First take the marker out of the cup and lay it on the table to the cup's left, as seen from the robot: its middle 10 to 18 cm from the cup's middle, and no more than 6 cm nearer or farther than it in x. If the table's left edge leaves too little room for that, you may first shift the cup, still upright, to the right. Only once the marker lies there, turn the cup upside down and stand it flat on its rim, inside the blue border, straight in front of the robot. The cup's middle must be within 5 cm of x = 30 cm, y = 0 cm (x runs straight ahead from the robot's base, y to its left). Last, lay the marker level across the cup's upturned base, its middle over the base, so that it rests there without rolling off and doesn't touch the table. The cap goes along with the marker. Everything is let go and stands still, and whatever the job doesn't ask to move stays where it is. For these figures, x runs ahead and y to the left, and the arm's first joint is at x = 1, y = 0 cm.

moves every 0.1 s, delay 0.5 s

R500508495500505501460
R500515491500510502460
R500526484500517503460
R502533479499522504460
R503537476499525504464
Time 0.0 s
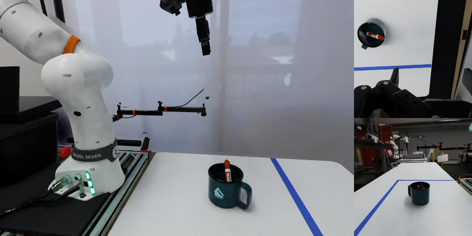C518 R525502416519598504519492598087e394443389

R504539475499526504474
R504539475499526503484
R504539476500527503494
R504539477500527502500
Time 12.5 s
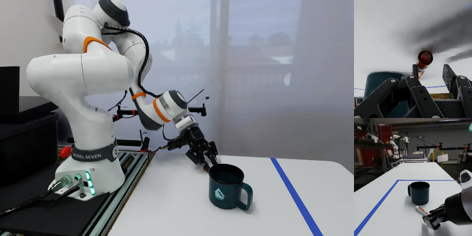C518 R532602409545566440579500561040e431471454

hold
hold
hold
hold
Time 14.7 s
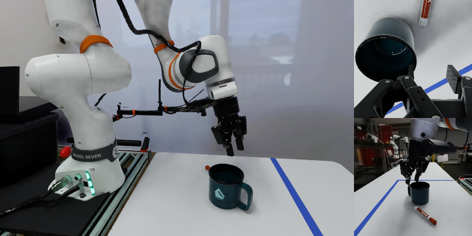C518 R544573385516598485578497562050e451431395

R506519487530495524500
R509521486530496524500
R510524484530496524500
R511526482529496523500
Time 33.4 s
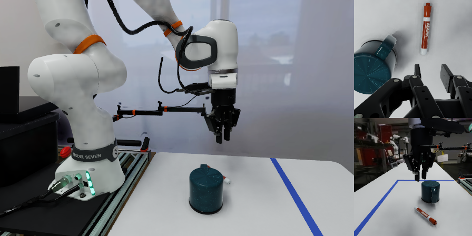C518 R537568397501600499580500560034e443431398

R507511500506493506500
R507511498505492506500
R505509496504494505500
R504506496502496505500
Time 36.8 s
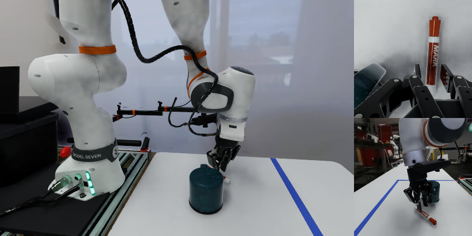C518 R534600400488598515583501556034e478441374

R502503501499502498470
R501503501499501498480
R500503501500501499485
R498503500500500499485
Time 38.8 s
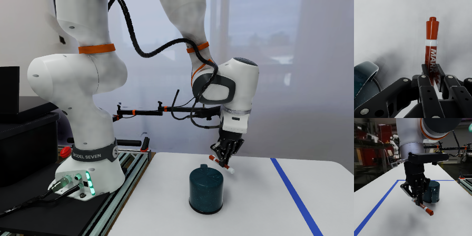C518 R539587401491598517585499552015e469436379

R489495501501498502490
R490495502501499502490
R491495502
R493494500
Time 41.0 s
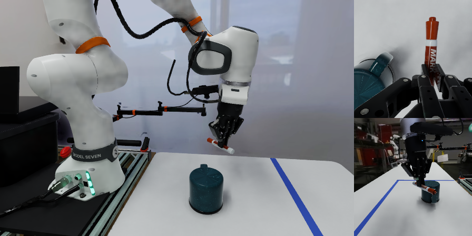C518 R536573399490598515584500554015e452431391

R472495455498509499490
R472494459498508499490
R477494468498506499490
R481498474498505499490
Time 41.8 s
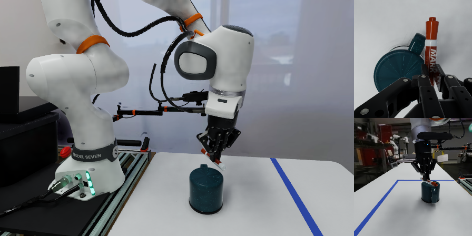C518 R525574378492598518593500538015e447430392

R495503488
R498505491
R500507493
R501510494
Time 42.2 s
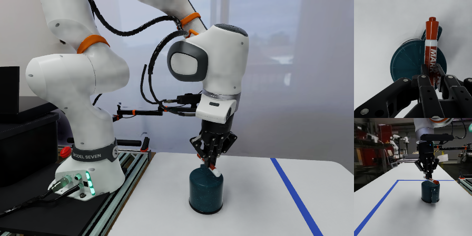C518 R521575373492598519594501534015e445430393

R501512494
R501513495
R502510495
R502508495
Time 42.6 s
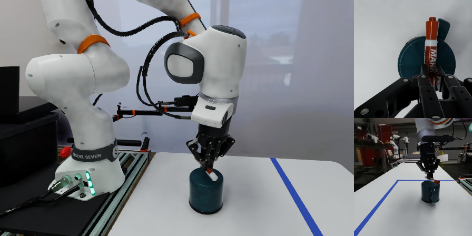C518 R519576371492598519595501533015e446430392

R503505495
R503504495
R503503495
R503503495
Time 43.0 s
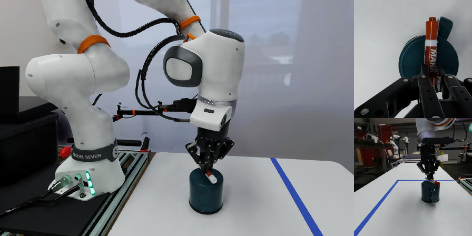C518 R519578370493598519595501532015e447430391

R502503496
R500503497
R499502498
R499501498
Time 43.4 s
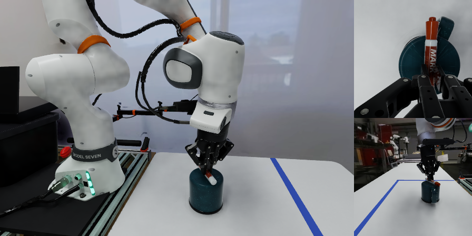C518 R519579370493598519595501532015e448430390

R498501499
R498501499
hold
hold
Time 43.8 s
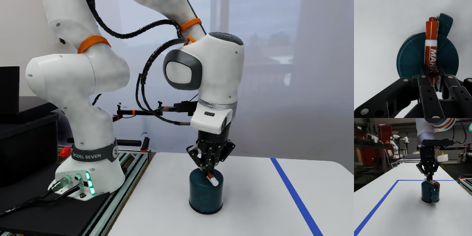C518 R520579370494598518595500533015e448430390

hold
hold
hold
hold
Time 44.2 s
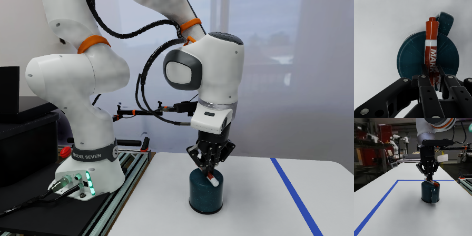C518 R520579369494598518594500533015e448430390

hold
R499501501500501500525
R499501501500501500525
R499501501500501500524
R502499501500501500515
R505497500500501499505
R505496500
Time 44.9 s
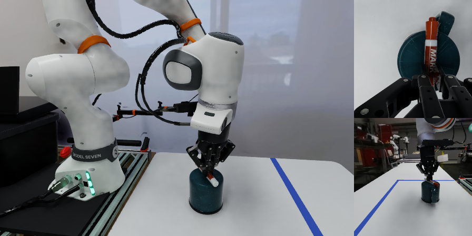C518 R520579369494598518594500533016e448430390

R505496500
R505496501
R504497501
R502497502
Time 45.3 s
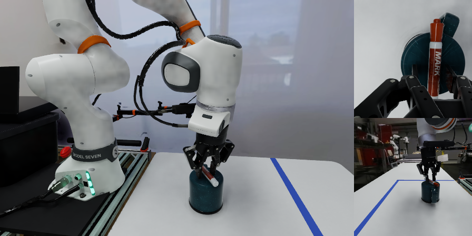C518 R518581369493598518594501533040e449430389

R501498502
R500499502
R500489500500500500520
R500479498500500500520
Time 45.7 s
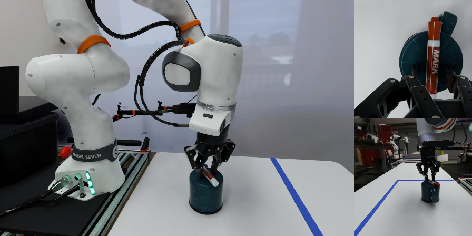C518 R519580369494598518595500533040e449430389

R501461495500500501516
R500447492500500501506
R500439490
R498438489
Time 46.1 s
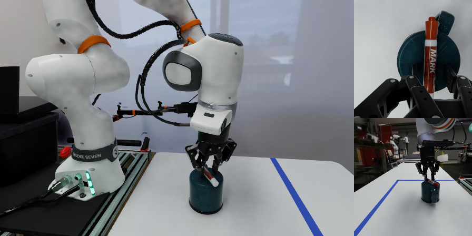C518 R520580369494598517595500532044e447430390

R495456491
R492475493
R491491495
R491499496499499503500
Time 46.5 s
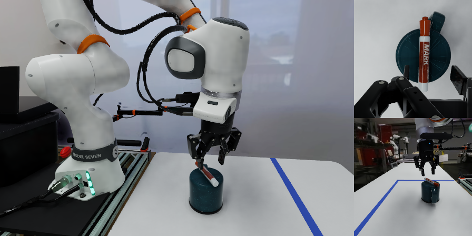C518 R522568368495598519595499531060e441431395

R491502496500499503500
R491502496500499503500
R493502497
R495502497
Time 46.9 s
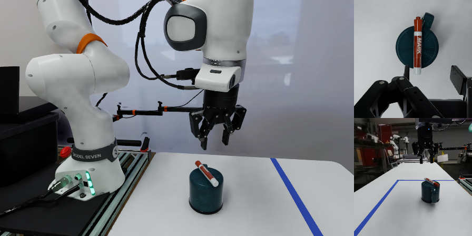C518 R523557366497598518595497531060e433432402

R497502498
R499501499
hold
hold
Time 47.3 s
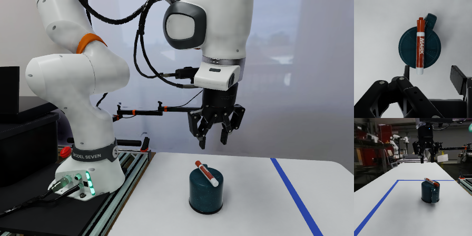C518 R521557366495598518595499532060e433432402

hold
hold
hold
hold
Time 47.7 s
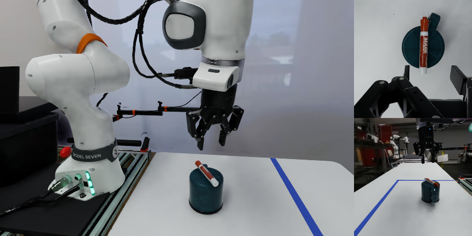C518 R521557365494598518595500532060e433432402

hold
hold
hold
hold
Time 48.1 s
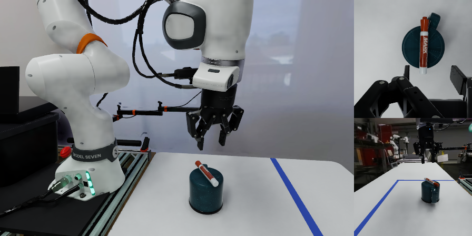C518 R521557365494598518595500532060e433432402

hold
hold
hold
hold
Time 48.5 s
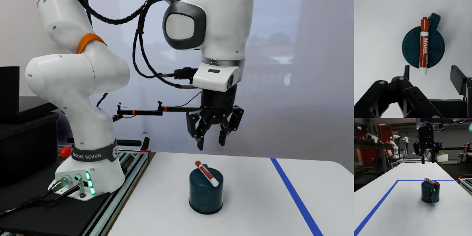C518 R521557365494598518595500532060e433432402

done
